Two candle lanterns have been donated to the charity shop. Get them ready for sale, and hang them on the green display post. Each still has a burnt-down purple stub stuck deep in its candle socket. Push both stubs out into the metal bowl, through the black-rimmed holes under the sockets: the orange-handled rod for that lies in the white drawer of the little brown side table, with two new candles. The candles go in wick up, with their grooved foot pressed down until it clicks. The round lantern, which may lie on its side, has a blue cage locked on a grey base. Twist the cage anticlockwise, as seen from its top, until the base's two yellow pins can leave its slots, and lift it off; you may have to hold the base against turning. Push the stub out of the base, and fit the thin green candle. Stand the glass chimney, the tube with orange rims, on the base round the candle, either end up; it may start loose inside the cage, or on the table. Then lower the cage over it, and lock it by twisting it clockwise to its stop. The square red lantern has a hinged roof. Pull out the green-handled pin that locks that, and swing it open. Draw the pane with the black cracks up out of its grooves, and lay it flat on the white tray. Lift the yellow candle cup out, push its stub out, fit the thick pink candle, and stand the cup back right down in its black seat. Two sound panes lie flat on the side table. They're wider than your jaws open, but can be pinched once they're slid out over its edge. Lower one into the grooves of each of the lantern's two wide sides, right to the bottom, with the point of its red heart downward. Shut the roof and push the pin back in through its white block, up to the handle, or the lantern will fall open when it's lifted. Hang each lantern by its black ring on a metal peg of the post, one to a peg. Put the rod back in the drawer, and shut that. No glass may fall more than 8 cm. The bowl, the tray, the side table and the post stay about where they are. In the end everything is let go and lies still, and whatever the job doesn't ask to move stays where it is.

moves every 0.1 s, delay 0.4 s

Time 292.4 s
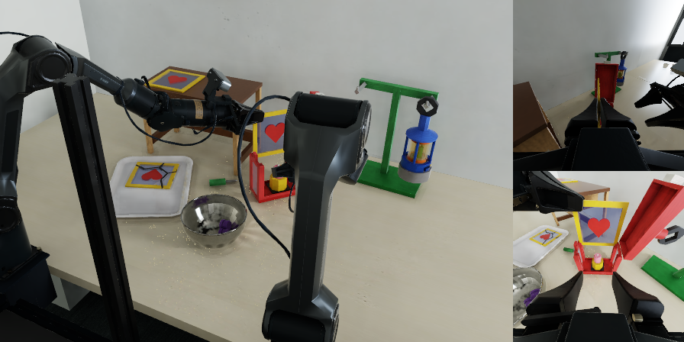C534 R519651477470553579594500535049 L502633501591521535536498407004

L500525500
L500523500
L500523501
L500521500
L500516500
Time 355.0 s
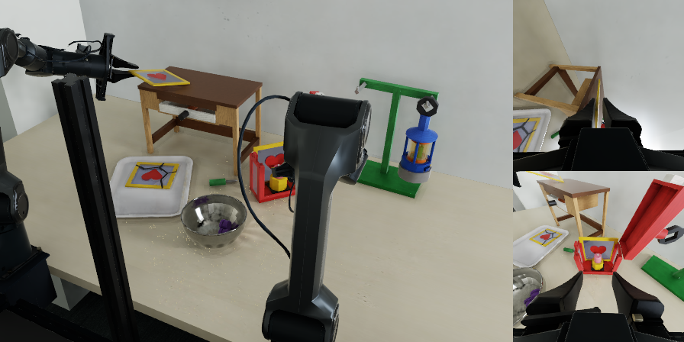C534 R519651477470553579594500535049 L422626550578531554525405519012

hold
hold
L500492500
L500485500
L499479500
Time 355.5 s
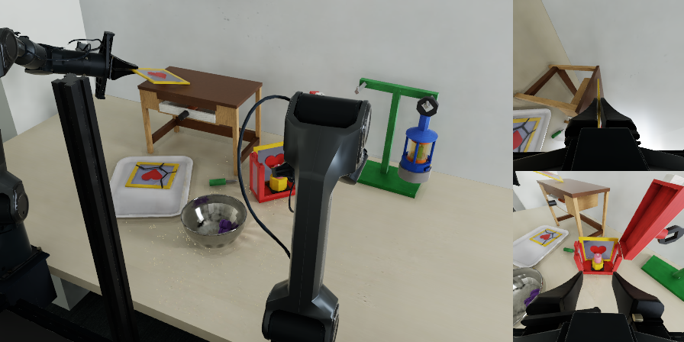C534 R519651477470553579594500535049 L422624549578531554526405518004

L499475499
L499482499
L500490499
L500496499
L500498499
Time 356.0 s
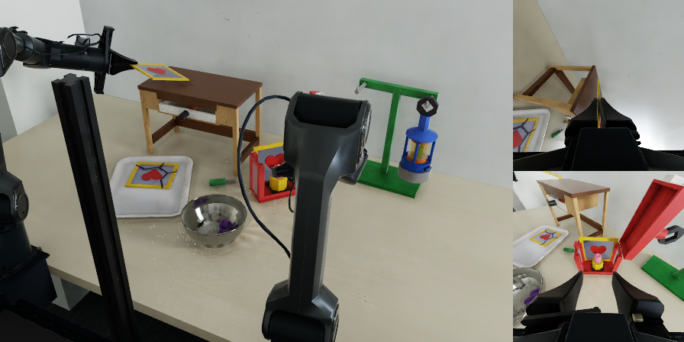C534 R519651477470553579594500535049 L422620549578532553528405516004

L500498499
L501498499
L501498499
L500498500
hold
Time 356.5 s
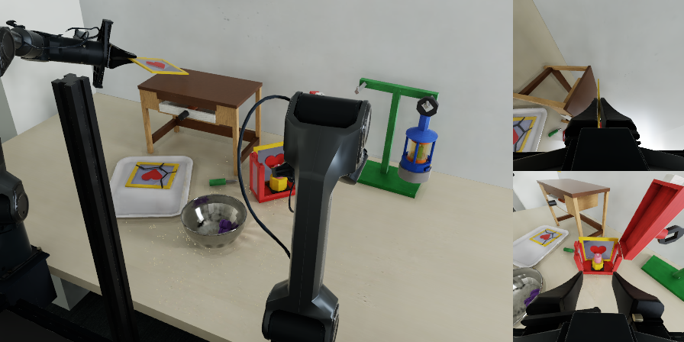C534 R519651477470553579594500535049 L422617549578532554527405517004

hold
hold
hold
hold
L489494492501502505496
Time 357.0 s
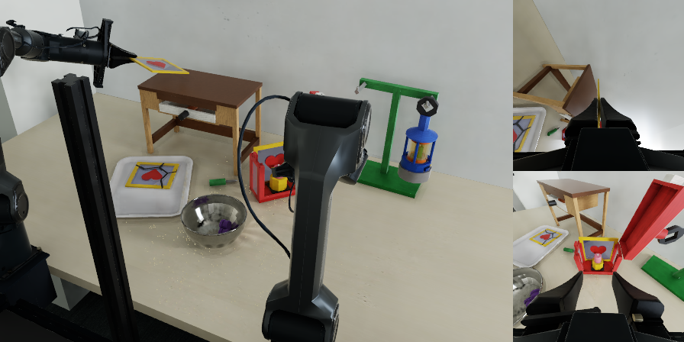C534 R519651477470553579594500535049 L423617549579532553527405517004

L478488484503504510496
L473485479504505513496
L469488476504505518496
L468492474504506521496
L475498481502504517496
L477502483502504518496
L477506484502504520496
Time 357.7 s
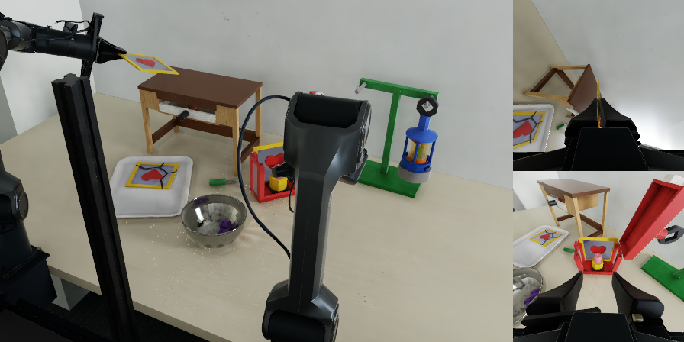C534 R519651477470553579594500535049 L416612544578537551536407513004

L478510484503506523496
L481513486503507524496
L489518489503510524496
L494522491503512524496
L503526491503515523496
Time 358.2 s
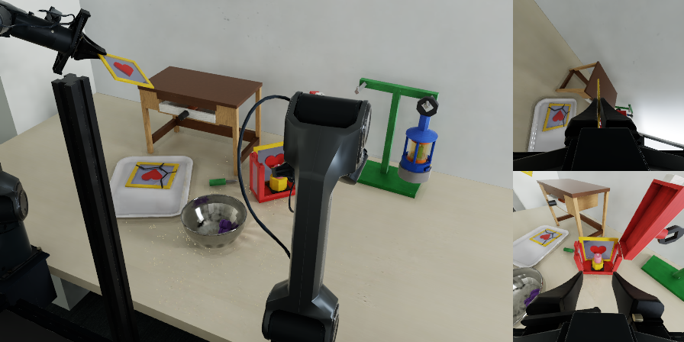C534 R519651477470553579594500535049 L407611536570553547558419505004

L510529491502517521496
L517533489501519520496
L522536487499520519496
L515528492499514513496
L517527491499513511496
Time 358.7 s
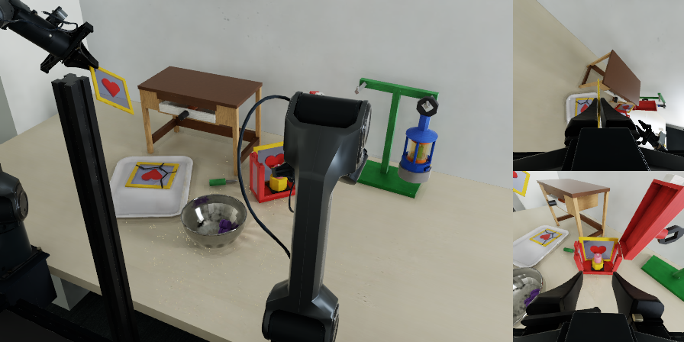C534 R519651477470553579594500535049 L404617531558572539580440492004

L522528488500513510496
L524529487500513510496
L529527486502513510496
L531524487503512509496
L534522487505512509496
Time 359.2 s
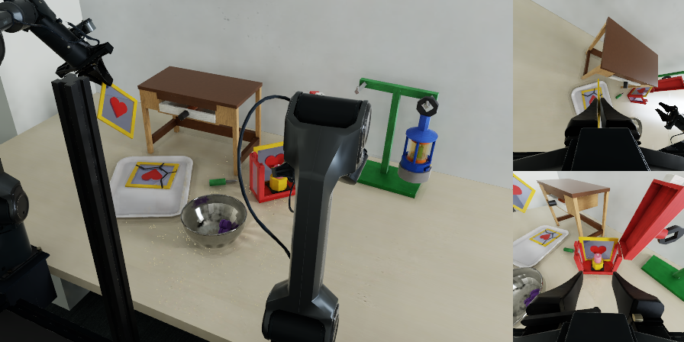C534 R519651477470553579594500535049 L412625525551582526585455473004

L525517491504509507496
L526512491506508505496
L530509489508507504496
L535508488510508504496
L528505490508506503496
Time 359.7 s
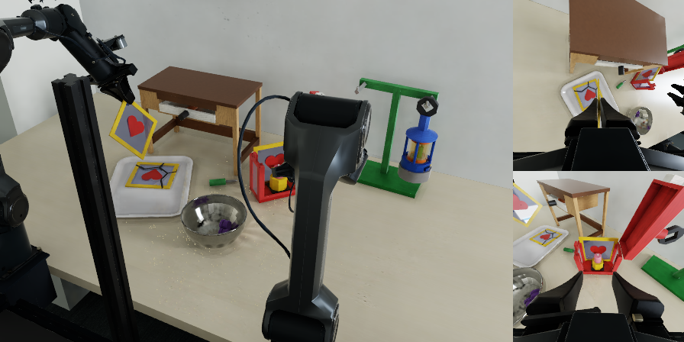C534 R519651477470553579594500535049 L426633518546587517582465456004

L528500491510506501496
L530497489511506500496
L535495488514506500496
L528496490511505500496
L528493491512504499496
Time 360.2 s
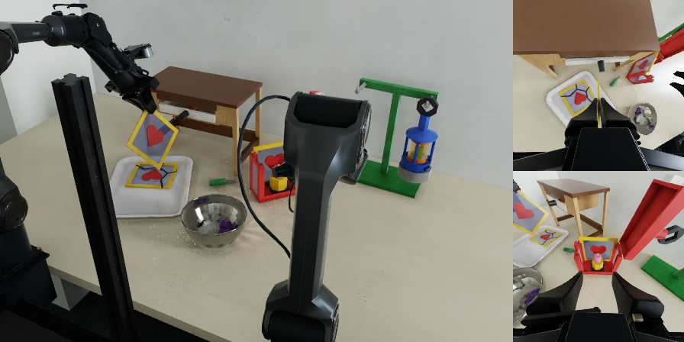C534 R519651477470553579594500535049 L439635511545587518577472443004

L529489490514505497496
L534485488516505496496
L527488491513504496496
L527486492514504495496
L529483491515505494496
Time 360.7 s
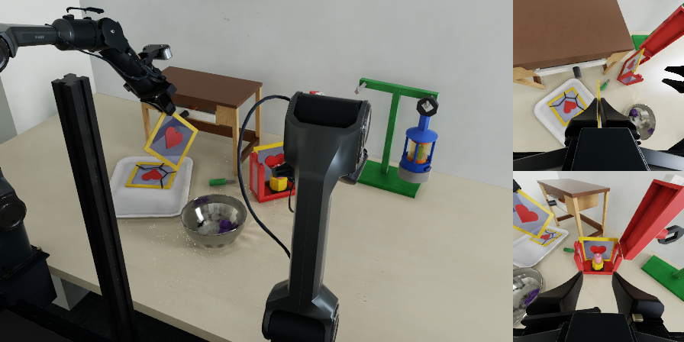C534 R519651477470553579594500535049 L451633505548584525572479434004

L532480491517505493496
L538474490519506489496
L543471490521506487496
L545472492521507485496
L546474494521507484496
